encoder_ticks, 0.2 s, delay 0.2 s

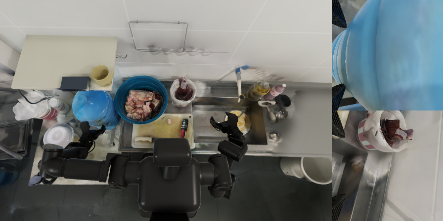R joints 20 -8 -27 -154 17 71 58, 375 -327 369, 78 23 -58, 29 -96 1, 95. L joints 12 104 -60 -107 97 -31 7, 319 549 201, 67 5 -74, 7 -100 0, 95. Camera 41 12 1506, 29 1 -96, 1 -100 0
2270,1956,1746,294,2245,2860,2711,95,2183,3229,1367,834,3157,1701,2130,95

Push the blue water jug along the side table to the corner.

2270,1956,1746,294,2245,2860,2711,95,2180,3222,1371,839,3156,1696,2129,95
